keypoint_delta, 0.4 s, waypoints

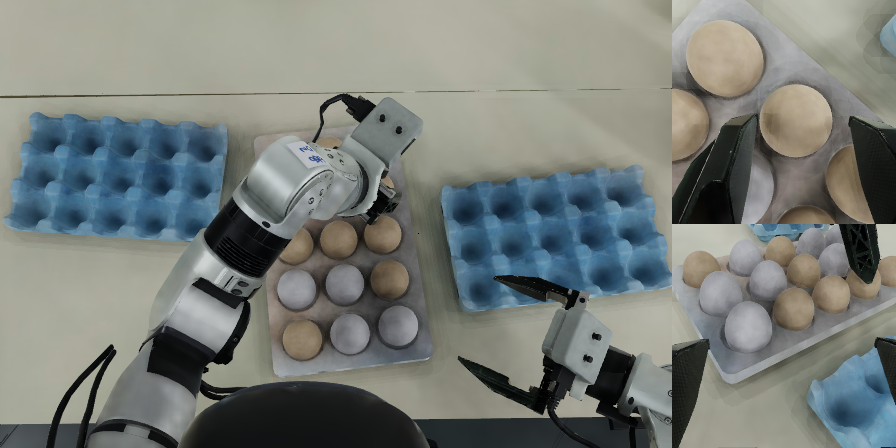R 148 629 132, -84 28 46, 46 -9 88, 82. L 45 665 292, 37 85 37, 72 -1 -69, 44. Camera 725, 0 94 35, 100 0 0

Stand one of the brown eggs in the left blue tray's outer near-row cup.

L500513503496501502501501495
